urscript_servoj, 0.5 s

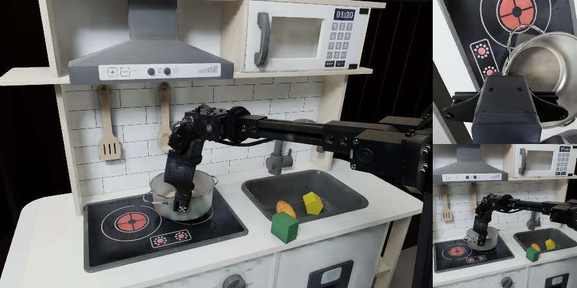R joints 23 8 1 2 68 -47, 332 144 61, 19 12 -97, 92 -36 14, 6. Camera -100 287 356, 84 -40 -38, -42 -91 3
servoj([0.4029, 0.1385, 0.0134, 0.0292, 1.1926, -0.8213])
rq_move(225)

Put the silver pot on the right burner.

servoj([0.3708, 0.1080, 0.1107, 0.0287, 1.1015, -0.8481])
rq_move(255)
